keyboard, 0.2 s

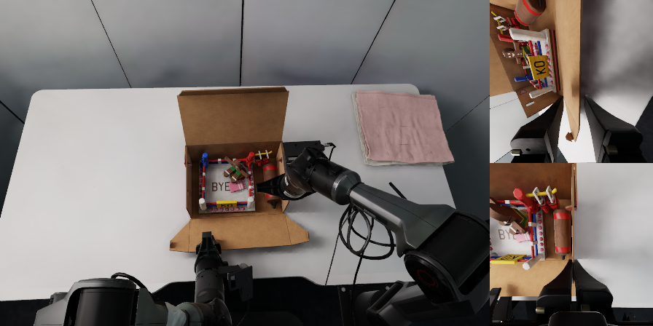R 130 761 266, -1 99 14, 100 0 7, 2. L -56 816 143, -7 70 71, 5 71 -70, 36. Camera 859, 3 91 41, 100 -3 0

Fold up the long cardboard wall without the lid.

R> x2 L> a1 r10 w6 x20
